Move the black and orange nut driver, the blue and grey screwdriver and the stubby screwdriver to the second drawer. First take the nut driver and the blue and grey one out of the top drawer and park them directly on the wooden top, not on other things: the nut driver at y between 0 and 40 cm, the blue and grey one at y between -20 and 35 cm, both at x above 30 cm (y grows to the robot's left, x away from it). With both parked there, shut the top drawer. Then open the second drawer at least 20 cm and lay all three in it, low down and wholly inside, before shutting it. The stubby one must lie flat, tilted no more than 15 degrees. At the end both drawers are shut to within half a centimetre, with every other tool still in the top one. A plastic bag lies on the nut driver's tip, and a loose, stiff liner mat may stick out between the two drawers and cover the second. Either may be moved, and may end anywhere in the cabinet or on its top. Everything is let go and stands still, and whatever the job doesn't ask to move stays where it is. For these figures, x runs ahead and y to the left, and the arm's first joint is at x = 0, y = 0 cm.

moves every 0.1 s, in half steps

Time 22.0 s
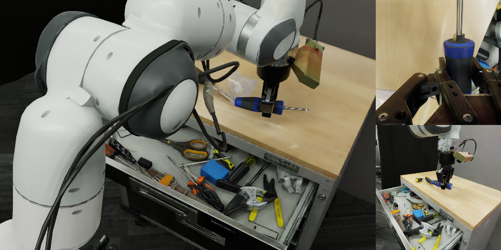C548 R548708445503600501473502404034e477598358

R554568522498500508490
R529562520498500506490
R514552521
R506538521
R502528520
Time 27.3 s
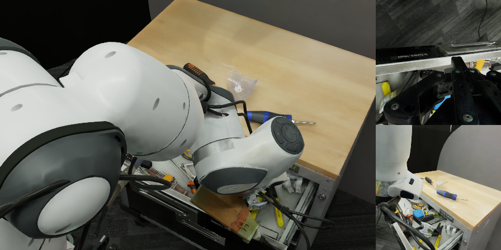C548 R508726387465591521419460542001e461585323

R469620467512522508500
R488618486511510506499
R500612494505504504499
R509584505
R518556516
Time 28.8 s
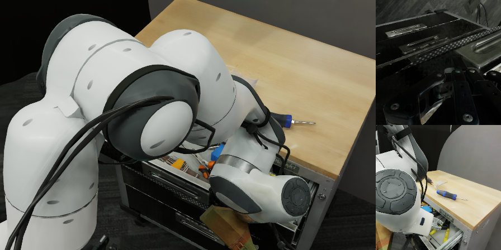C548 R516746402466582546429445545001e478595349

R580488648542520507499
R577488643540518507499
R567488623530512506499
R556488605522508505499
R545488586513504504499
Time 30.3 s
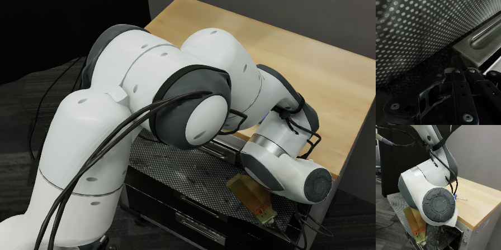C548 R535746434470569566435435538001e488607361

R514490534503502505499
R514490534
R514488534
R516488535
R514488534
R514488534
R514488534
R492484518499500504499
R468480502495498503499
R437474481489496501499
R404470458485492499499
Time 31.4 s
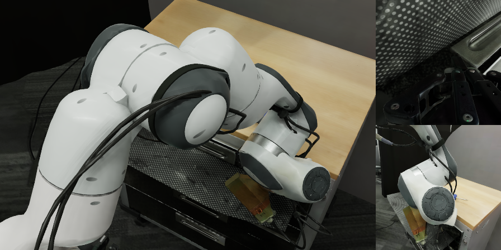C548 R533745434470569566434435538001e487606361

R371470439477490499499
R351470422473488500499
R333474418469486498499
R324476419467486498499
R320480420467486498499
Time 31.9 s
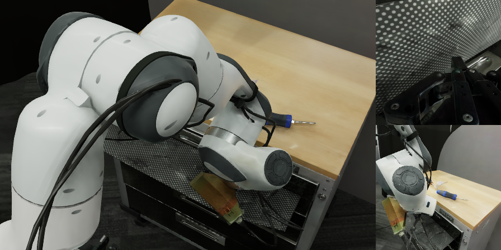C548 R512744427467577555430441541001e477598356

R320482420467486498499
R325486418467486498499
R331490418466484495499
R364516428472488495499
R394542438477490494499
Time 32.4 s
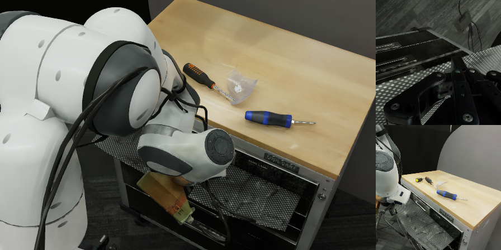C548 R479746418462586535426449543001e465592351

R440572453485496495499
R473596466490500497499
R501600484492500498499
R518594502495500496499
R531564527
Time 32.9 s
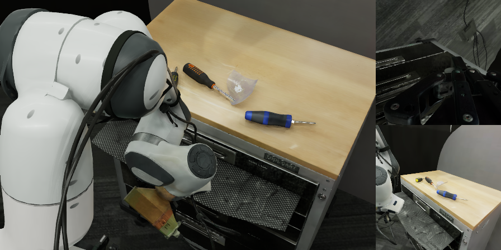C548 R473759416462587532425451545001e466598362

R539534542
R545512550500502494499
R545498550
R546496551501502496499
R546496553501504496499
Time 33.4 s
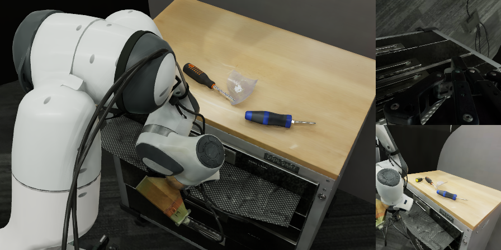C548 R480761427465587535424452544001e468602368

R550500560501504496499
R552504565502506494499
R553506570502506494499
R552504578504506495499
R551500582504506495499
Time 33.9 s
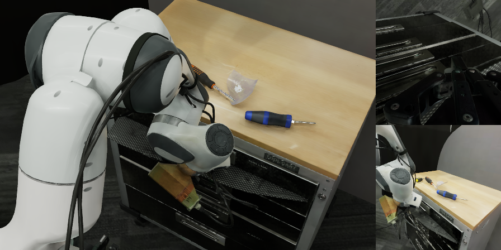C548 R488761438469586539424452544001e470606371

R545500574504506495499
R512498529506506500499
R480496489509506505499
R448492472518508514514
R425486467524510523505
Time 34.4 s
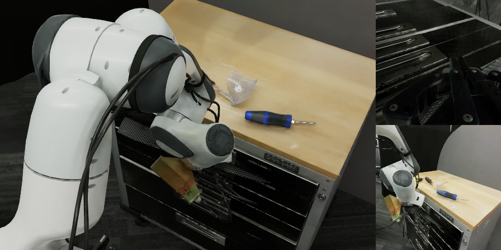C548 R489761446470582548427447544009e472609374

R404474485536512537515
R392464503545514548508
R387458518552516555524
R388462522553516557515
R400474522549518556520
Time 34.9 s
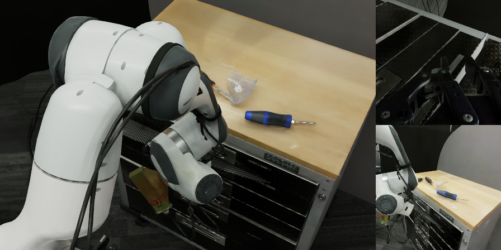C548 R470756452455552573452417529032e478611374

R413488522543518554512
R432498522542518558500
R444504522543520562500
R461510523540518559500
R469514524534518555500
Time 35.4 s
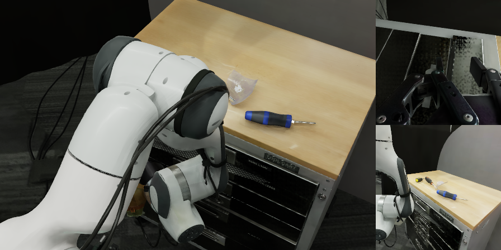C548 R460755457453516587483402509041e488626380

R478510516523512539500
R482504511513506525500
R485492506506500515500
R486482504503498509500
R485476499501498509500
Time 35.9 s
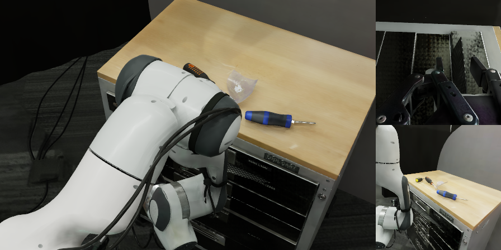C548 R459759459457502590496400500041e495639383

R483478494501498509500
R484480493499498508500
R484480491499498508500
R484482491499498508500
R484480491499498508500
R484480491499498508500
R484480491499496508500
R484480491499496508500
R482480490499496508500
R482482490499496508500
R482482490499496508500
R482482490499496508500
R482482490499496508500
R482482490499496508500
R483482488499498508500
R487484487499498508500
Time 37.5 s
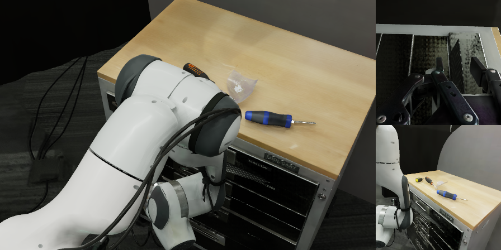C548 R458758460457501590498400500041e495639383

R492486487500498506500
R497488489
R497490491
R497490491
R495490490
R495490490
R504490501501496498500
R511488512504496495500
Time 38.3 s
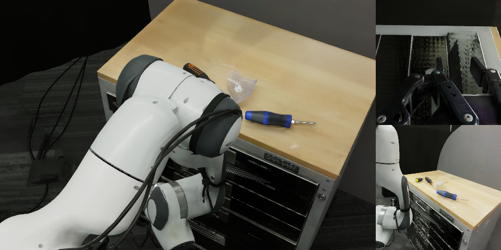C548 R458757460457500590499400500041e495639383

R518488523505496491500
R522490528506496489500
R517494520503496490460
R508498509501496492460
R500502500498496493464
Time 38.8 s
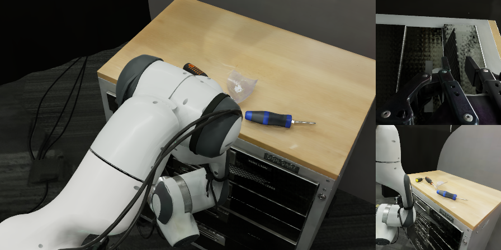C548 R461755464458498591496400496027e495639383

R497504495498496493473
R497504495497496495483
R497504495497496495492
R497504495497496495500
R497504495497496495500
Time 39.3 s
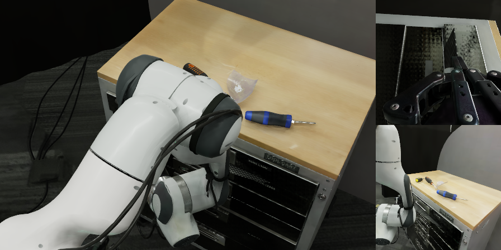C548 R461755464458498591496400496003e495639383

R497504495497496495500
R497504495497496495498
R497504495497496495498
R497502497497496495498
R496500499
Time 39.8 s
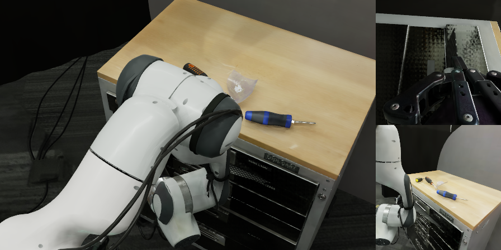C548 R461756464457499590495400497002e495639383

R501502509
R506504519502498494498
R514508528502498492498
R519510533502498492498
R520512521502494494498
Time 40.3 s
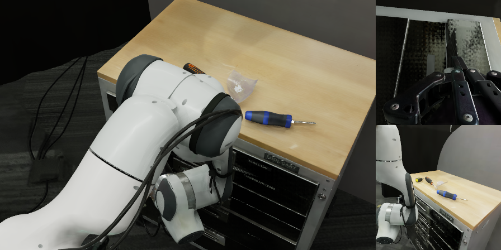C548 R464756466458500591492400496002e495638383

R522514509501490496498
R525512495501488496498
R529512488501486498498
R533512483501486498498
R538512479501486498498
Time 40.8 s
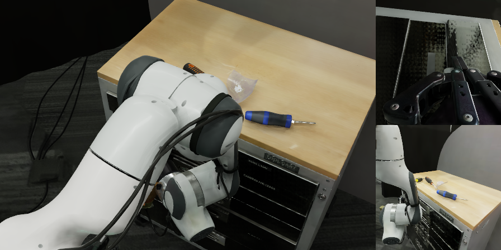C548 R466756465451500587491400496003e495639382

R540512481501490498498
R538512485
R538512487
R537512489
R537512489
